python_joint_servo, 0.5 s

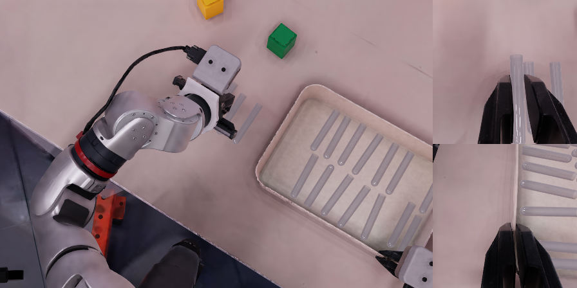R joints -25 -64 24 -2 25 0 70, 246 -128 43, 5 76 -65, 99 4 13, 4. L joints -32 47 -6 -7 -89 66 41, 346 181 35, 63 -12 -77, -7 -99 9, 12. Camera 70 41 922, 22 13 -97, 49 -87 0
right.servo_j([-0.433, -1.122, 0.427, -0.038, 0.436, 0.001, 1.220])
right.gripper.move(0.004)
left.servo_j([-0.555, 0.823, -0.102, -0.125, -1.549, 1.154, 0.722])
left.gripper.move(0.012)

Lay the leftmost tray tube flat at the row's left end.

right.gripper.move(0.000)
left.servo_j([-0.553, 0.832, -0.094, -0.123, -1.548, 1.150, 0.719])
left.gripper.move(0.000)
